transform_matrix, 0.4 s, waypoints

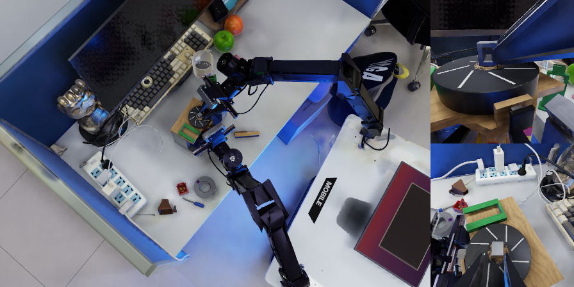R 516 -18 167, 34 79 -52, 92 -40 -1, 21. L 521 -1 101, 92 -40 3, -40 -92 -2, 26. Camera 269 337 1332, 14 -23 -96, -86 -50 0
right matrix: 0.217 0.917 0.335 0.516 0.473 -0.399 0.786 -0.018 0.854 -0.012 -0.520 0.167; gripper: 0.021
left matrix: -0.035 -0.401 0.915 0.521 -0.004 -0.916 -0.402 -0.001 0.999 -0.018 0.031 0.101; gripper: 0.026

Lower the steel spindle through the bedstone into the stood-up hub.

right matrix: 0.201 0.918 0.341 0.509 0.465 -0.396 0.792 -0.043 0.862 -0.001 -0.507 0.187
left matrix: -0.030 -0.400 0.916 0.522 0.003 -0.917 -0.400 0.000 1.000 -0.009 0.029 0.100; gripper: 0.037
